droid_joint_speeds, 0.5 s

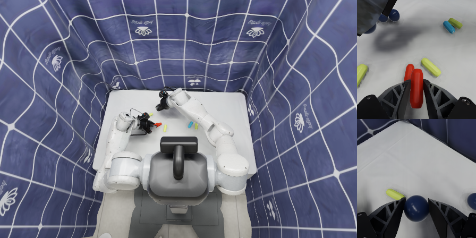R joints -37 -86 30 -57 43 50 15, 523 146 75, 25 59 -77, 79 -59 -19, 34. L joints 92 -58 -88 -102 8 42 -66, 391 171 59, 31 -59 -75, -80 -59 14, 17. Camera -177 -8 1230, 47 2 -88, 3 -100 0

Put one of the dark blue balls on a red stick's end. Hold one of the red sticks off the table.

[-0.37, 0.02, 0.67, -0.36, 1.68, 0.30, -1.30, 0.73, 0.16, -0.63, -0.67, 0.06, -0.48, 0.45, 0.13, 0.97]
